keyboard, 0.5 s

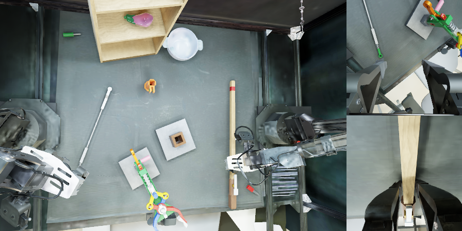R 465 836 -148, -1 96 -28, 100 0 -2, 16. L -87 625 -94, 37 91 -19, 80 -41 -44, 55. Camera 850, 25 96 7, 97 -26 0

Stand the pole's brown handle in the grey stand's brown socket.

R> a29 r61 w7 i5 q6 j4 x16
